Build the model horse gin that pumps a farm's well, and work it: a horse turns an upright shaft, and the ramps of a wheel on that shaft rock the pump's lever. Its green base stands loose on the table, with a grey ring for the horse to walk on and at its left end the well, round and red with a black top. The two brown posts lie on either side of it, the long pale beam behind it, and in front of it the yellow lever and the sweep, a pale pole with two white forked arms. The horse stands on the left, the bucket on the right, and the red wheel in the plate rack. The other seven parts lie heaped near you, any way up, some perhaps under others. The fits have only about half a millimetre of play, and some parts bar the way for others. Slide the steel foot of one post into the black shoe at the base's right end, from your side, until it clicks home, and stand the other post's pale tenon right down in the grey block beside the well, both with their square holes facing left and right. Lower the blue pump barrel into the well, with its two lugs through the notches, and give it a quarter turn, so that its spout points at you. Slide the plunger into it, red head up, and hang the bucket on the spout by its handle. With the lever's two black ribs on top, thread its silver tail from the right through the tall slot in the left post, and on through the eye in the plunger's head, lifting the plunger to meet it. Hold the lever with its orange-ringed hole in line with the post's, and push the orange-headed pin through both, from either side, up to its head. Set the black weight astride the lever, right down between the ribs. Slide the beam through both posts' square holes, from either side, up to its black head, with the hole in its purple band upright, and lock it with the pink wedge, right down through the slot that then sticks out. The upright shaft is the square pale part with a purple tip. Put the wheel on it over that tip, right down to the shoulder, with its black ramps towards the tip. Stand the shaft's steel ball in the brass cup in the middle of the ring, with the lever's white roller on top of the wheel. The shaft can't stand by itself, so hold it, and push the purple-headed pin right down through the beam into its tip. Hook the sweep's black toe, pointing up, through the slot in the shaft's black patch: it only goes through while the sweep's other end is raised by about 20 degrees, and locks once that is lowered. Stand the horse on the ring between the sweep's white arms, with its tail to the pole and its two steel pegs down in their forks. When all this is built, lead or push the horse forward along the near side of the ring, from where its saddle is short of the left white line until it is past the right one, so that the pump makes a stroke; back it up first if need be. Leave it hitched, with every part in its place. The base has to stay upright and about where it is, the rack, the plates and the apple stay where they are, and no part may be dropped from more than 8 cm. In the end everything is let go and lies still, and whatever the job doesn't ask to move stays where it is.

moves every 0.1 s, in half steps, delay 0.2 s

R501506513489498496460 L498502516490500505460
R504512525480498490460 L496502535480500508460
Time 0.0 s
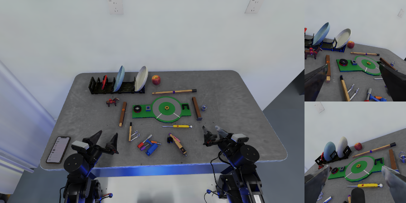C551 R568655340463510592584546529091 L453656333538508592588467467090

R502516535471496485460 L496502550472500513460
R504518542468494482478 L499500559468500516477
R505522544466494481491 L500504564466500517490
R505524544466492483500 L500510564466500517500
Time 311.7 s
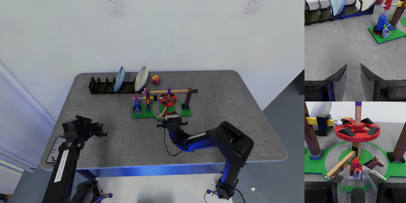C551 R528690379493533594600500508021 L434675355524560577596498472021

L503486503506504502500
L503486503506502500500
L501488503
L501492503
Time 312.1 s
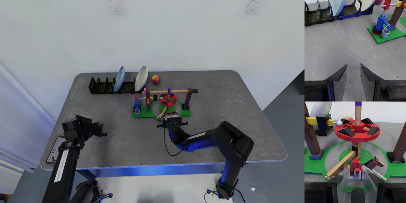C551 R528690379493533594600500508021 L434674355525559577596498471021

L502496501
hold
hold
hold
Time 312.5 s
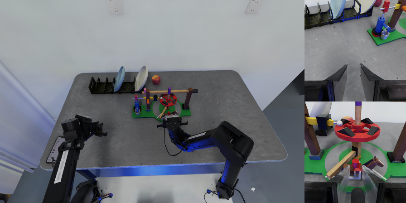C551 R528690379493533594600500508021 L434673355525558578596499470021

hold
R498502510
R498506518
R496506522
R493502514
R493502512
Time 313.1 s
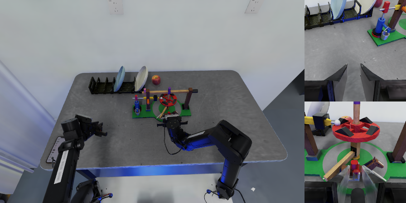C551 R528691381494533594600500507021 L434673355525558578596499471021

R493502512
R494504515498500499500
R493502514
R494506515
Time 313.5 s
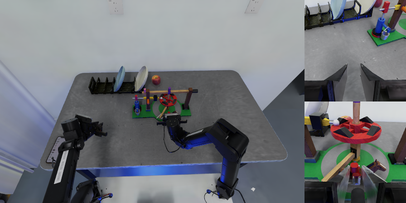C551 R528691384494533594600500506021 L434673355525558578596499471021

R497506508
R497504503
R496500500
R496500500
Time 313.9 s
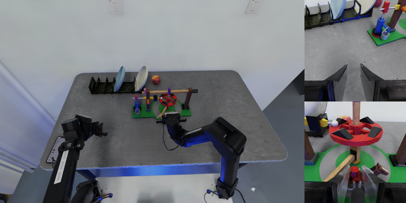C551 R528692386495533594600500506021 L434673355525558578596499470021

R496502500
R496500500
hold
hold
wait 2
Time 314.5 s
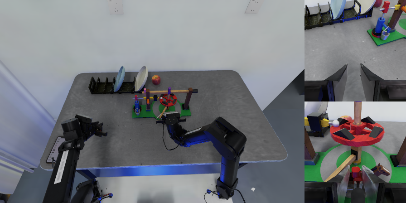C551 R527692386494533594600500507021 L434673355525558578596499470021

R489500500500506500500
R479500499500514500500
R472502500500524500500
R471504502500528500500
R473504505500530500500
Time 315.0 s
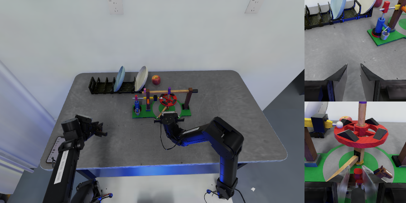C551 R523691386500533594600499500021 L434673355525558578596499470021

R474504507500530500500
R477504511500530500500
R479506511498530499500
R490508505498520499500
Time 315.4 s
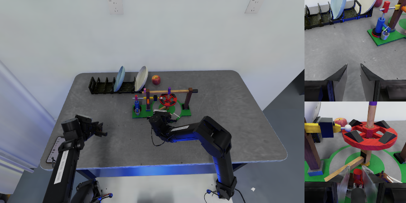C551 R516691389516532593598500483021 L434673355525558578596499471021

R494508504498516499500
R493504508500518500500
R491502507500518500500
R494504504501514498500
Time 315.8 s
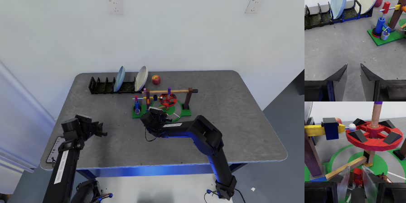C551 R513691392527533590596500471021 L434673355525558578596499471021

R494506504501512498500
R493506506500512500500
R493504506500512500500
R497504503501510498500
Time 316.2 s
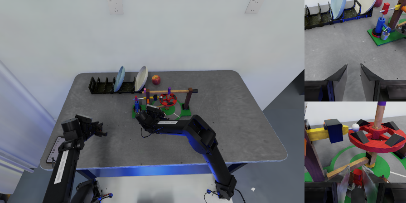C551 R511691394534533588593500464021 L434673355525558578596499471021

R500504500501508498500
R501504496
R501504496
R501502496
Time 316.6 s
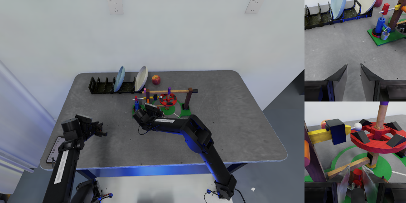C551 R511692395538534586592500460021 L434673355525558578596499471021

R500502496
hold
hold
hold
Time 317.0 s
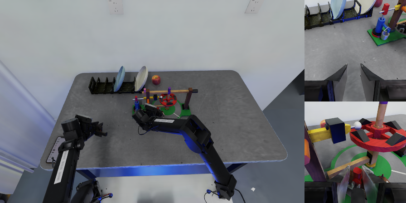C551 R511692394538533586591500459021 L434673355525558578596499471021

hold
R507500492500492500500
R513500483500484500500
R513498481499476502500
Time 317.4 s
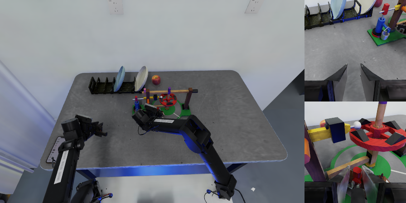C551 R512692393538533586592499460021 L434673355525558578596499471021

R515496482499472502500
R521492484501468503500
R525492486501466503500
R525492490501466503500
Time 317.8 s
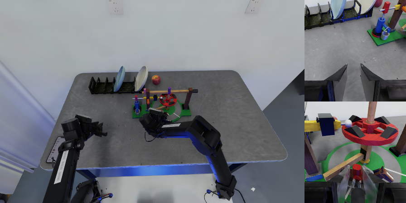C551 R517693388525533591597499474021 L434673355525558578596499471021

R527490491501466503500
R529490496502466501500
R530490498502464501500
R525490501504464501500
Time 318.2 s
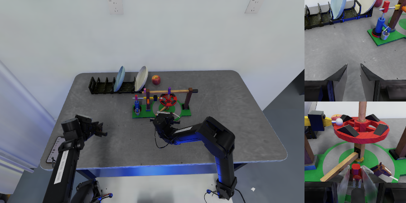C551 R524693385507534594600499493021 L434673355525558578596499471021

R523490502504464501500
R518490504504464501500
R519490507502464501500
R519490507502464501500
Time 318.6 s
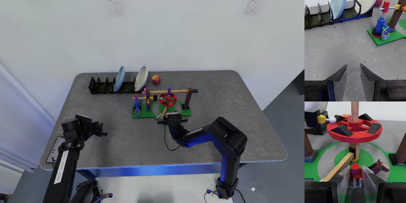C551 R530693386488534593599500513021 L434673355525558578596499471021

R519490507504464501500
R515490510504464501500
R515490510504464500500
R515490512504464500500
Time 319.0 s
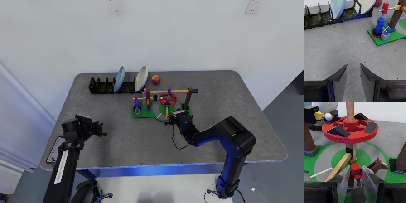C551 R535693388469534589595501532021 L434673355525558578596499471021

R515490512504462500500
R513490516504464501500
R508492512502466501500
R502494505503474499500
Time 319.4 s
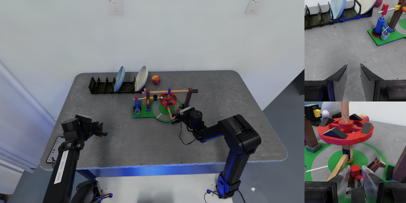C551 R540693391453534581587500550021 L434673355525558578596499471021

R499494504504476500500
R500496504504478500500
R504494508502480501500
R499494502502486501500
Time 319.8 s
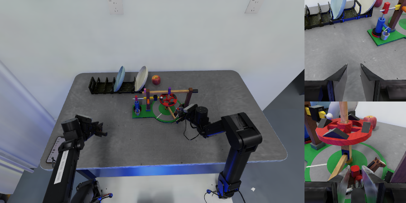C551 R542693393443534575579500561021 L434673355525558578596499471021

R499494502502484501500
R500494504504482501500
R502494505504482500500
R498494499503488499500
